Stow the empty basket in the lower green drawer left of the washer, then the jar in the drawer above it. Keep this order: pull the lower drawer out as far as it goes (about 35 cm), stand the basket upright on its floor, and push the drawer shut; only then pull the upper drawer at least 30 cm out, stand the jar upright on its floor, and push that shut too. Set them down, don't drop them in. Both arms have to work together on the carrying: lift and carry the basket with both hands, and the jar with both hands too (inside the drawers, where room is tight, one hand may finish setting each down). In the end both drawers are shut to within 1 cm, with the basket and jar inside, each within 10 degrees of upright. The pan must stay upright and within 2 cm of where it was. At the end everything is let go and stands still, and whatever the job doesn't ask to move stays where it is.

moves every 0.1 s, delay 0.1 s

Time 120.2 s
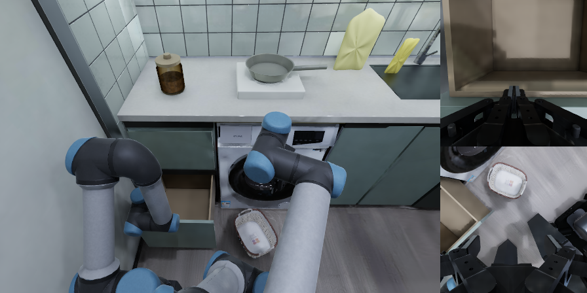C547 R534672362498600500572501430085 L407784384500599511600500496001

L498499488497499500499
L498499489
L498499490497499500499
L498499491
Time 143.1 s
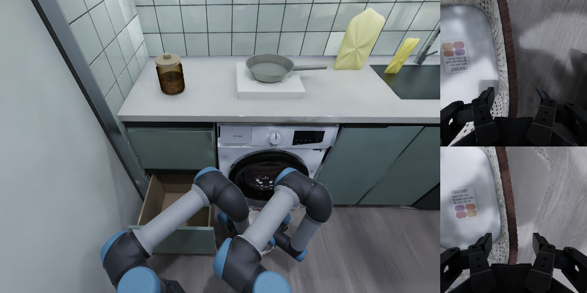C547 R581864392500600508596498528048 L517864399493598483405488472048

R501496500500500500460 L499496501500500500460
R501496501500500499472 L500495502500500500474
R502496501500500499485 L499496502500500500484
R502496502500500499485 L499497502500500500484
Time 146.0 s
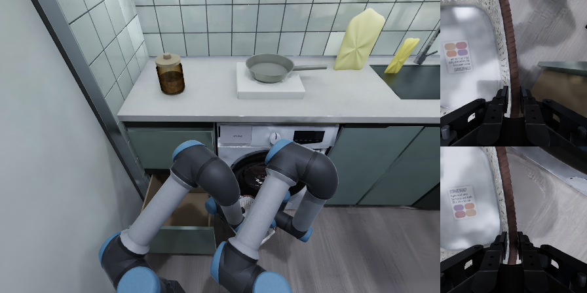C547 R569810396499600507587497549014 L506809390498598482414489451016

R480420509500491500490 L484421488499491501490
R481420509500492500490 L484422489499492500490
R481420508500492500490 L485422489500492500490
R482420508500492500490 L486422489500492500490
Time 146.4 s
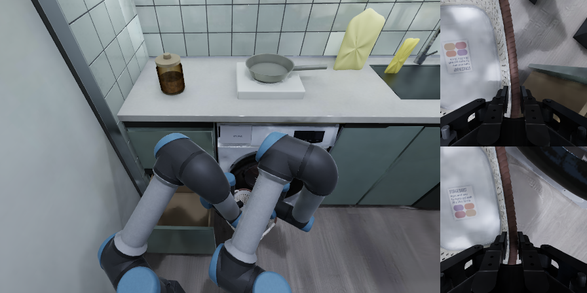C547 R565791399499600507583497555015 L502790387499598482418488445016

R482420508500492500490 L486421490500492500490
R482420508500493500490 L487421490499493500490
R482420507500493500490 L487421490499493500490
R482420507500493500490 L487421490499493500490
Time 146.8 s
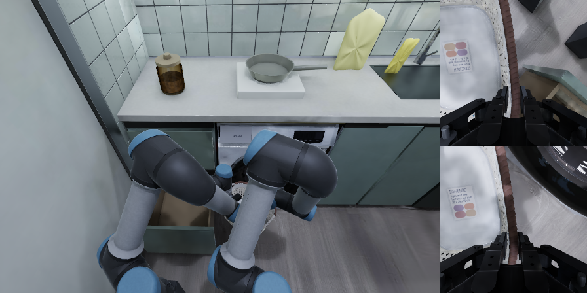C547 R561771401498600507580497560015 L499771385500598482421489439016

R481420507501493501490 L487421490500493500490
R486439506501494501490 L490440492500495500490
R490458505501496501490 L493460495500496500490
R494476504 L496478496
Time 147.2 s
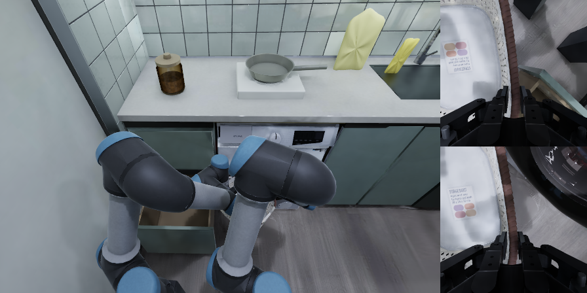C547 R557753402498600507576497564015 L496753384501598482425489435016

R496488503 L499489498
R498494503 L500496498
R498497503 L500498499
R499498503
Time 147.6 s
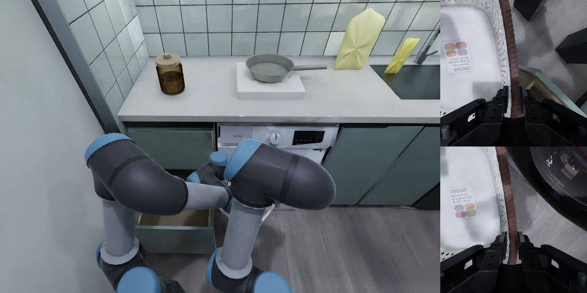C547 R556749403498600507576497565014 L495749383501598482426489434016

R499499503
R499500502
R499500502
R494499504 L496500499
R488497505500499500490 L491499500
R483496506 L486497500500499500490
R479495507500498500490 L482496500500498500490
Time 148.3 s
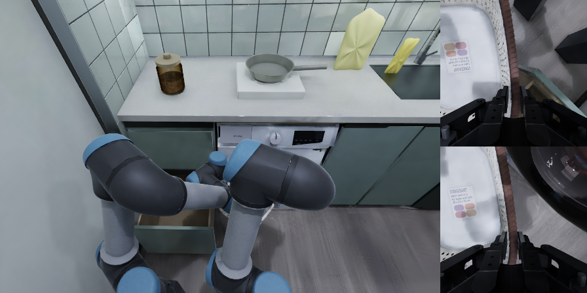C547 R555749403497600507575497566014 L494748383501598482426489434016

R478495507 L481496500
R477495508500498500490 L480496500
R476495507500498500490 L479496501500498500490
R479495507 L482496501
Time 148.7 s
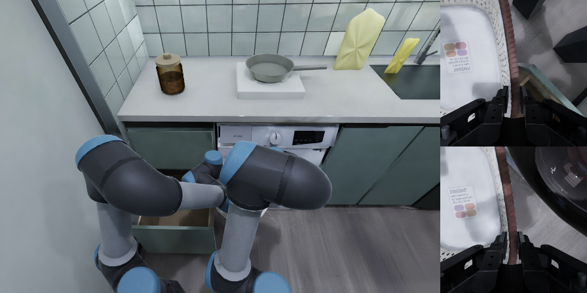C547 R550747404497600506574498567014 L489747383501598482427489433016

R479495507501498500490 L482497501
R479496507 L482497501499498500490
R478496507501498500490 L481497501
R477496507 L480497501
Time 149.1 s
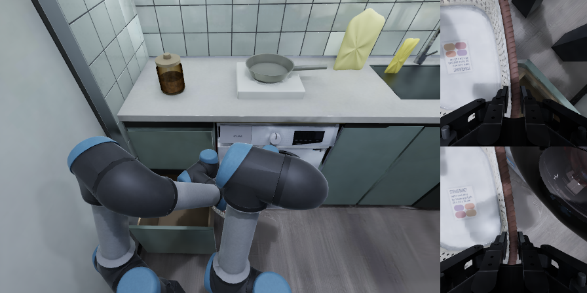C547 R545746406497600507573497568014 L484746384502598482428488431016

R476496507500498500490 L479496501500498500490
R476496507 L479496501
R476495508500498500490 L479496501
R479496507 L482497501500498500490
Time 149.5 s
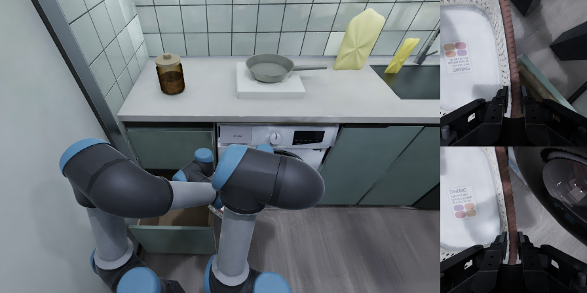C547 R539745407497600507572497569015 L479745384502598481429488430016

R479497507 L482498501
R479498507500498500490 L482499502
R478499507 L480499502
R477499507 L479500503500499500490
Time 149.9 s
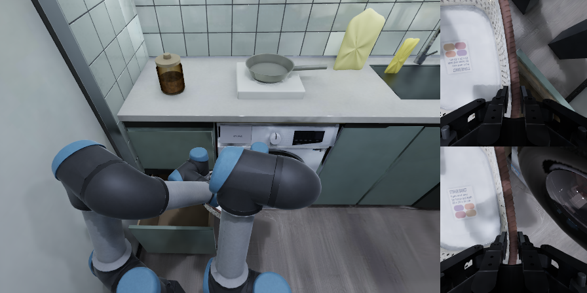C547 R534744409498600507571497570015 L475744385502598482430488429016

R476500507 L478500503
R476501507500499501490 L478500503
R475501507 L478500503500499500490
R478501507500498500490 L481500502
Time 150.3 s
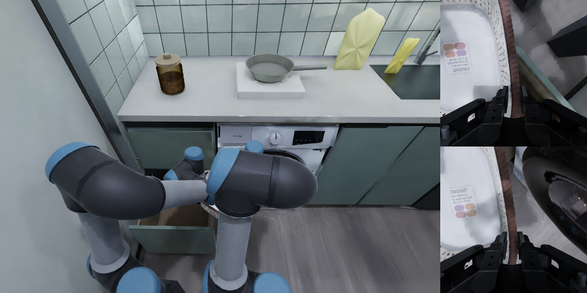C547 R529743411497600507570497571015 L470743386502598482431488428016

R478502507 L481501503
R478502507 L480501503
R477503507 L479502503500499500490
R476503507 L478502504
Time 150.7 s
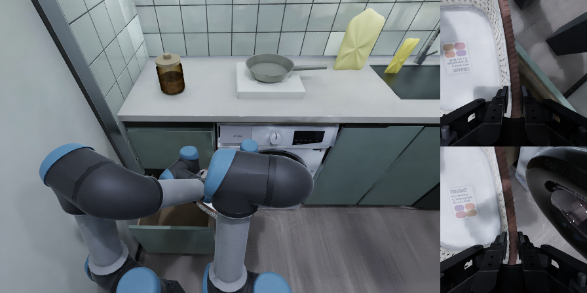C547 R524743412497600507569497572015 L465743387503598482432489428016

R476504507 L478502504
R476504507500499501490 L477502504
R476504507 L477502504499499500490
R478504507 L480502504
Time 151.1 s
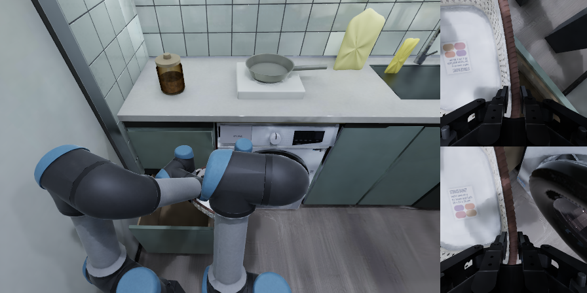C547 R518743414497600507569497573015 L459743388503598482432489427016

R478504507 L480502504
R478504507 L480503504
R477504507 L479503505
R476505508 L478504505
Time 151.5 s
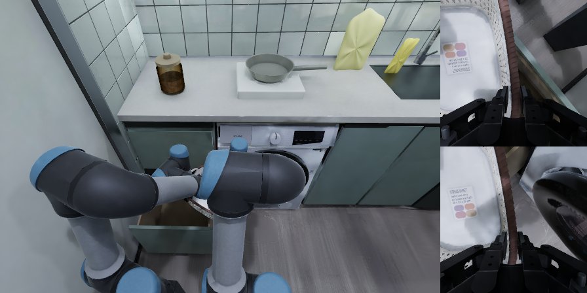C547 R513743416497600507568497573015 L454743389503598482433488427016

R476505508499499500490 L477504505500499500490
R476505508 L477504506
R476505508 L477504506
R478505507 L479504506
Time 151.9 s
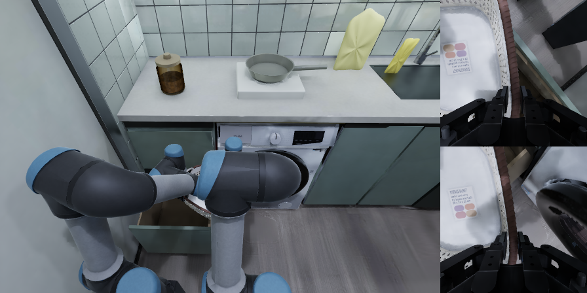C547 R507744417497600507568497574015 L449744390503598482433488426016

R478505507 L479504506
R478505507 L479504506
R478505507 L478504506
R477505507 L478504506
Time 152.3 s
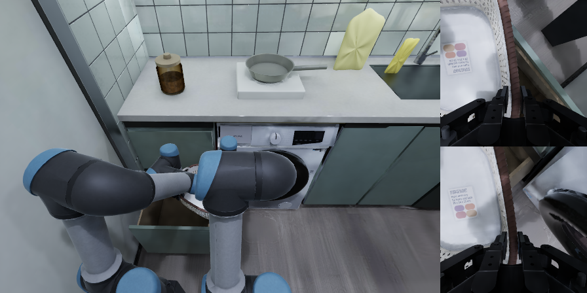C547 R502744419497600507567497574015 L444744392503598482434489426016

R477505508500499500490 L477504506
R476505508 L477504506500499500490
R476505508 L477504506
R478505507 L479504505
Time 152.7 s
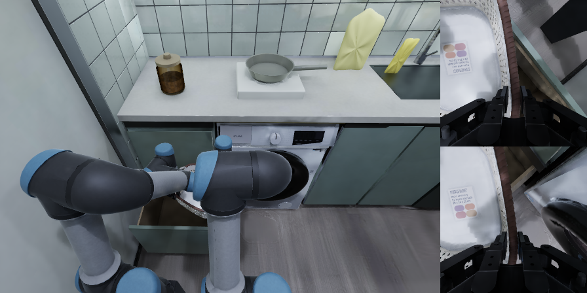C547 R496745421497600507567497574015 L438745393504598482434489426016

R478505507 L479504506
R478506507 L479504506
R478506507 L478505506
R477506507 L478505506
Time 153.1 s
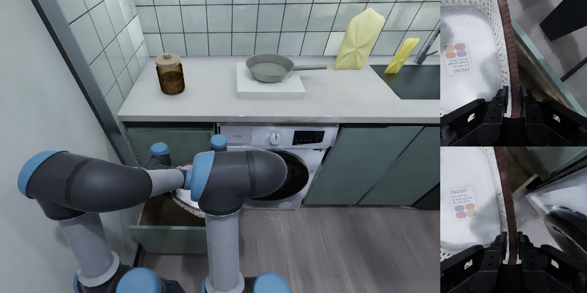C547 R491745422497600507566497575015 L433745395504598482435489425016

R477506507 L477505506
R476507507500499500490 L477505506499499500490
R476507508 L477505506
R479506507 L480505505
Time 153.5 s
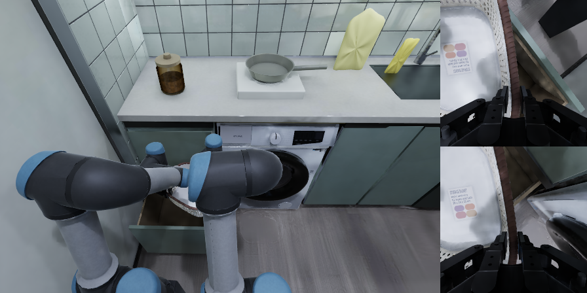C547 R485746424497600507566497575015 L428746396504598482435489425016

R479508507 L480506505
R479509506 L480508505
R479511506 L479509505
R478512506 L479510505
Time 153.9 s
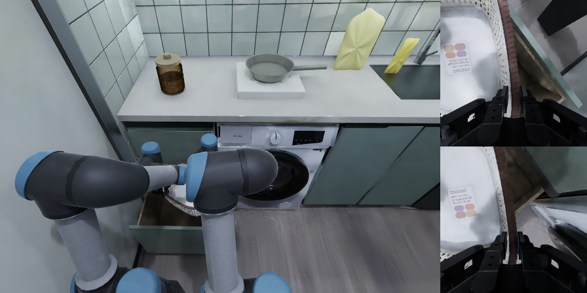C547 R480747426496600507565497576015 L423747397504598482435488425016

R478512506 L478511505
R478513506 L478511505
R478513506 L478511505
R479515506 L479514504
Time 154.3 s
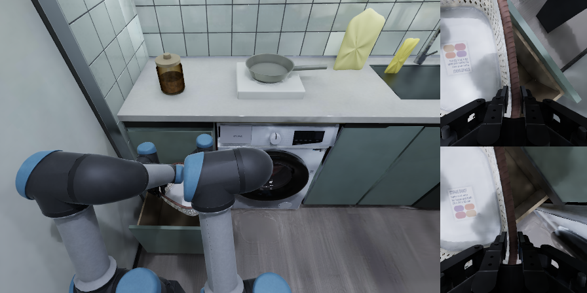C547 R475749427496600507565497576015 L418749398504598482435488424016

R480517505 L481516504
R482519505 L482518503
R483521505 L483519503500499500490
R483521504 L483520503
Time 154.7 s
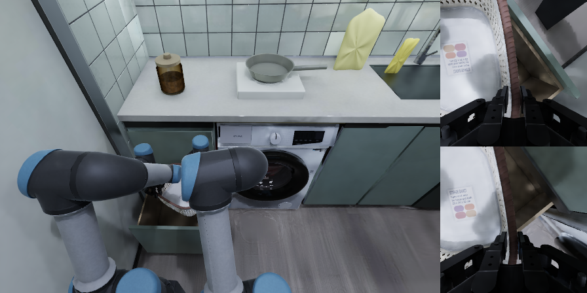C547 R470752428496600507565497576015 L413752399504598481436488424016

R483522504 L483521503
R483522504 L483521503
R487519503 L486517503
R489520503 L488518502
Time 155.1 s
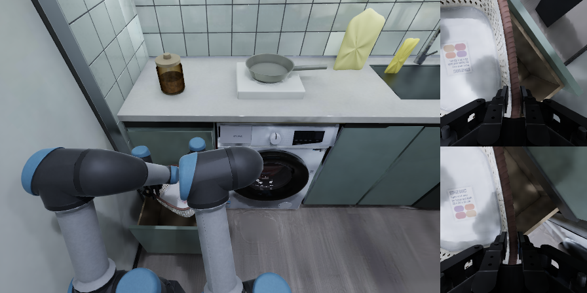C547 R466756429496600507565497576015 L409756400504598482436488424016

R490521502 L490520502
R491523502 L491522502
R491525502 L491524502
R491526502 L491525502
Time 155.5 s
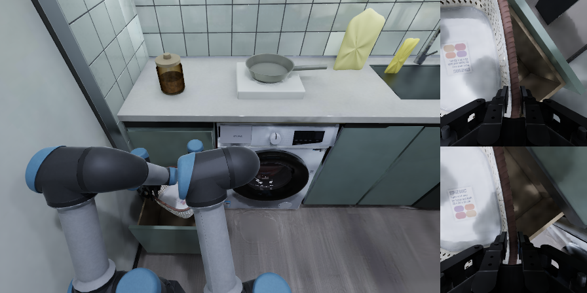C547 R463760429496600507565497576015 L406760400504598482436488424016

R491527502 L490525502
R491527502 L490525502
R493524502 L492522502
R494524501 L493522501
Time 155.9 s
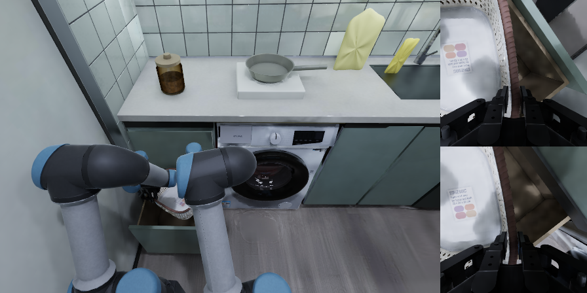C547 R461765429496600507565497576015 L404765401504598482436488424016

R496525501 L495523501
R497527501 L496525501
R498528501 L497526501
R498529501 L497527501
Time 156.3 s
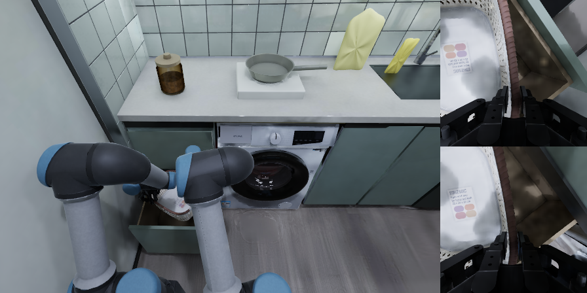C547 R460770430496600507565497576015 L403770401504598482436488424016

R498529501 L497527501
R498529501 L497527501
R498525501 L497524501
R499525501 L498524501
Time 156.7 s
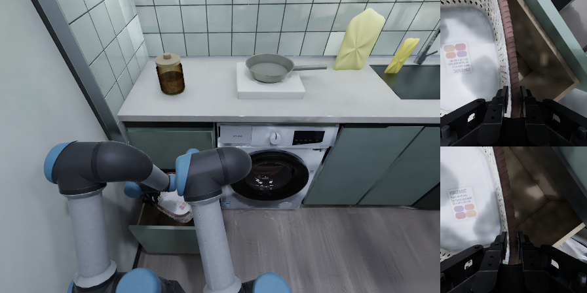C547 R459776430496600507565497576015 L402776401504598482436488424016

R500526501 L499524501
R500527501 L499526501
R500528500 L499527501
R501529500 L499527500
